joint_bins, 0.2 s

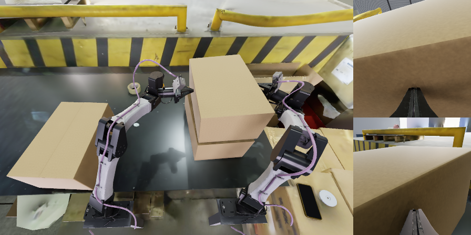R joints -31 106 82 27 -76 3, 472 -403 370, 71 71 1, 71 -71 0, 0. L joints -27 128 114 8 56 19, 476 -89 339, 12 -99 -6, -96 -10 -24, 0. Camera -98 -6 839, 63 -1 -78, -2 -100 0

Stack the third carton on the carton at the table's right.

128 127 130 119 128 122 0 128 128 127 129 128 128 0
